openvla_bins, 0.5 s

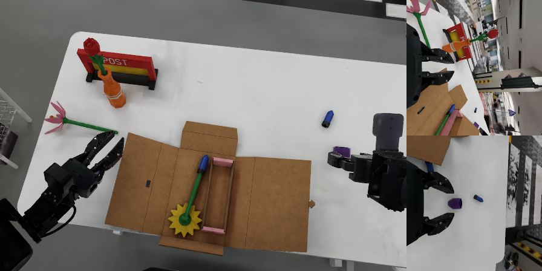R 374 57 896, 3 -12 99, 100 6 -3, 61. L -219 12 865, 52 -67 53, 82 57 -7, 22. Camera 926, 0 -37 -93

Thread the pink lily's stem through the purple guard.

128 128 128 128 128 128 159 106 116 134 100 127 60 60
